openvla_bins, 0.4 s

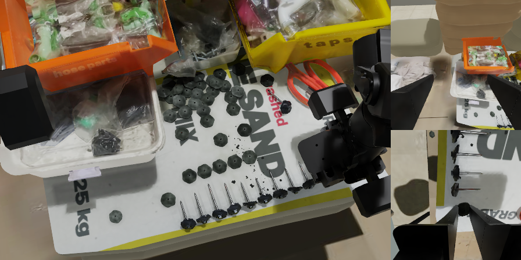R 222 51 738, 0 38 92, -33 -87 36, 13. L -228 -30 449, -22 -45 87, 96 -26 11, 86. Camera 739, 0 -34 -94

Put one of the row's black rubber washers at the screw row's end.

129 130 133 128 128 128 19 128 128 128 128 128 128 255
